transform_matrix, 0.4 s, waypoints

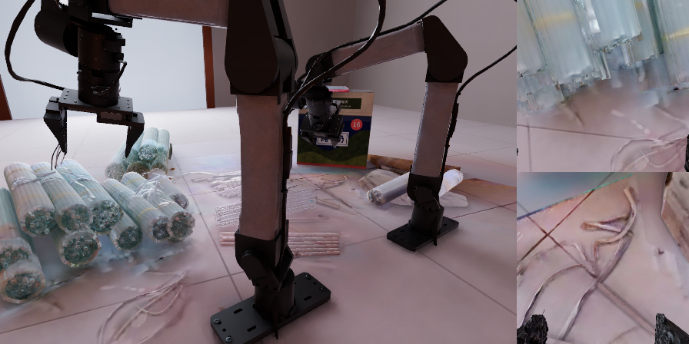R 299 -176 163, 33 -53 -78, -86 -50 -2, 61. L 271 408 241, 27 15 -95, -17 -96 -20, 93. Camera -311 456 383, 78 -52 -34, -55 -83 0
right matrix: 0.381 -0.863 0.332 0.299 -0.678 -0.505 -0.534 -0.176 0.628 -0.021 -0.778 0.163; gripper: 0.061
left matrix: 0.947 -0.171 0.271 0.271 -0.217 -0.965 0.148 0.408 0.236 -0.199 -0.951 0.241; gripper: 0.093

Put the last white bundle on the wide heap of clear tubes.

right matrix: 0.682 -0.520 0.514 0.388 -0.512 -0.842 -0.173 -0.011 0.522 -0.145 -0.840 0.160; gripper: 0.062
left matrix: 0.947 -0.172 0.270 0.271 -0.217 -0.965 0.148 0.408 0.235 -0.199 -0.951 0.241; gripper: 0.094
